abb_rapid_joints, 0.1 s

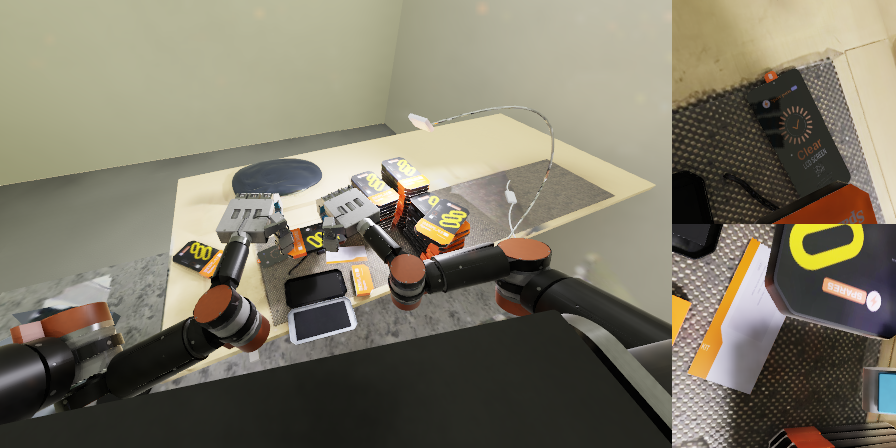R joints 154 -90 -10 85 -24 -70 -86, 559 -85 120, 3 -4 -100, -97 25 -4, 77, tips -99 -47 146, -132 -158 144, -101 -170 142, -52 -153 133. L joints -126 -102 -18 82 -131 70 -72, 553 76 151, 2 1 -100, 93 38 2, 112, tips -103 46 145, -138 177 141, -110 194 139, -78 205 138. Torso joints 511. Base. Head -11 49. Camera 125 -14 648, 67 -12 -74, -18 -98 0
T_ROB_R: MoveAbsJ [154.0,-89.5,-9.8,84.8,-24.4,-70.3,-86.5], vmax, fine, tool0;
T_ROB_R: g_MoveTo 76.5;
T_ROB_R: Set_thumb [-99.2,-46.9,145.8];
T_ROB_R: Set_index [-131.6,-157.6,144.5];
T_ROB_R: Set_middle [-100.6,-170.0,142.1];
T_ROB_R: Set_ring [-52.4,-152.5,132.8];
T_ROB_L: MoveAbsJ [-126.3,-102.0,-18.4,81.6,-131.5,70.3,-71.8], vmax, fine, tool0;
T_ROB_L: g_MoveTo 112.2;
T_ROB_L: Set_thumb [-102.9,45.7,144.6];
T_ROB_L: Set_index [-138.3,176.6,140.7];
T_ROB_L: Set_middle [-110.2,194.4,139.1];
T_ROB_L: Set_ring [-78.0,205.2,137.8];
Set_torso [511.2];
Set_base [0.0,0.0,0.0];
Set_head [-11.5,48.6];

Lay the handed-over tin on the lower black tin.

T_ROB_R: MoveAbsJ [151.8,-96.8,-7.8,74.4,-25.5,-67.9,-87.2], vmax, fine, tool0;
T_ROB_R: g_MoveTo 71.4;
T_ROB_R: Set_thumb [-98.8,-46.9,145.8];
T_ROB_R: Set_middle [-100.9,-170.3,142.1];
T_ROB_R: Set_ring [-52.3,-152.3,132.7];
T_ROB_L: g_MoveTo 116.5;
T_ROB_L: Set_thumb [-102.8,46.2,144.4];
T_ROB_L: Set_index [-138.1,176.3,140.8];
T_ROB_L: Set_middle [-110.0,194.1,139.1];
T_ROB_L: Set_ring [-77.8,204.8,137.9];
Set_base [0.0,0.0,0.1];
